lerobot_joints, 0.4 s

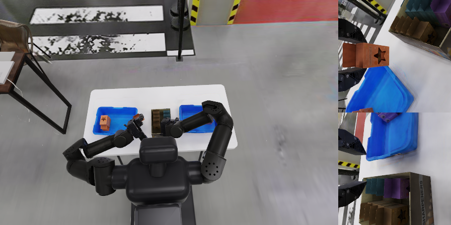R joints -96 -28 128 -122 53 26 82, 448 -101 169, 61 -22 -76, 13 98 -17, 57. L joints -38 52 -64 -130 -79 11 -79, 457 146 198, 69 4 -72, -37 88 -31, 50. Camera -140 -38 1397, 46 -3 -89, -5 -100 1
{"right_j1.pos": -95.9, "right_j2.pos": -28.3, "right_j3.pos": 128.1, "right_j4.pos": -121.5, "right_j5.pos": 52.9, "right_j6.pos": 25.7, "right_j7.pos": 81.7, "right_grip.pos": 55, "left_j1.pos": -37.9, "left_j2.pos": 52.2, "left_j3.pos": -64.4, "left_j4.pos": -129.9, "left_j5.pos": -79.0, "left_j6.pos": 10.9, "left_j7.pos": -79.3, "left_grip.pos": 48}

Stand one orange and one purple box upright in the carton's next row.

{"right_j1.pos": -96.2, "right_j2.pos": -35.5, "right_j3.pos": 131.4, "right_j4.pos": -125.0, "right_j5.pos": 59.9, "right_j6.pos": 29.8, "right_j7.pos": 79.4, "right_grip.pos": 67, "left_j1.pos": -41.7, "left_j2.pos": 44.4, "left_j3.pos": -66.0, "left_j4.pos": -128.4, "left_j5.pos": -76.8, "left_j6.pos": 5.9, "left_j7.pos": -88.4, "left_grip.pos": 44}
